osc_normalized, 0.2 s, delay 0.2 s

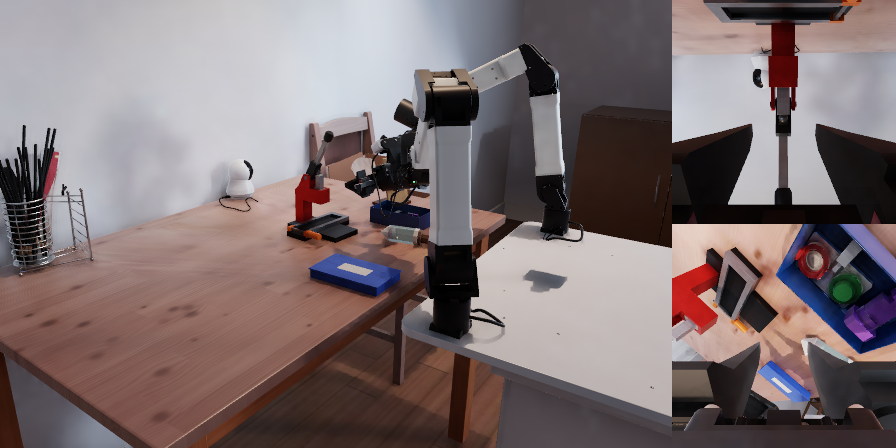R 368 -138 123, 21 58 -79, -75 -42 -51, 44. L 385 15 145, 96 -8 -28, 9 100 0, 47. Camera -343 1109 502, 55 -77 -33, -81 -58 1

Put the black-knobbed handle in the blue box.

[0.057, 0.042, 0.044, 0.029, -0.172, 0.130, -0.03, 0.000, 0.000, 0.000, 0.000, 0.000, 0.000, -0.09]
